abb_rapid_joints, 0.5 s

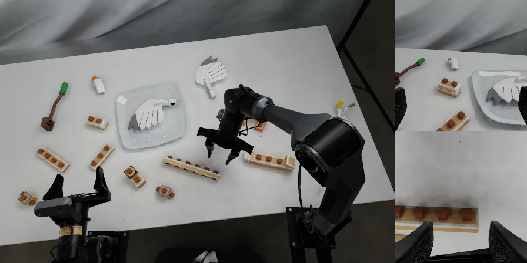R joints 30 112 -70 26 68 44, 226 -66 70, -36 26 -90, -47 -88 -7, 51. L joints 9 -1 0 -1 16 -1, 180 306 193, 99 4 -16, 4 -100 4, 100. Camera -20 -13 840, 40 1 -92, -11 -99 -6
T_ROB_R: MoveAbsJ [29.7,111.6,-69.6,25.8,67.9,44.4], vmax, fine, tool0;
T_ROB_R: g_MoveTo 50.6;
T_ROB_L: MoveAbsJ [9.3,-0.6,-0.2,-1.3,16.2,-0.9], vmax, fine, tool0;
T_ROB_L: g_MoveTo 99.8;

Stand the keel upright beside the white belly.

T_ROB_R: MoveAbsJ [31.1,115.6,-68.5,27.4,66.7,43.0], vmax, fine, tool0;
T_ROB_R: g_MoveTo 29.2;
